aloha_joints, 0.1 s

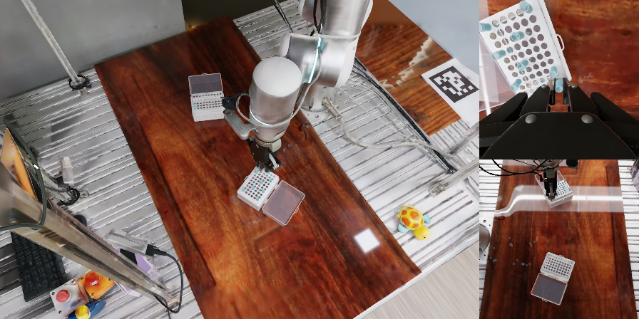R joints 24 -10 19 142 -6 61 43, 342 189 73, -1 -1 -100, 11 -99 1, 9. Camera 633 541 1001, -23 -39 -89, -88 48 2
[0.422, -0.168, 0.336, 2.485, -0.109, 1.059, 0.748, 0.09]

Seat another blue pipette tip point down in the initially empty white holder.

[0.422, -0.168, 0.336, 2.483, -0.108, 1.056, 0.748, 0.00]
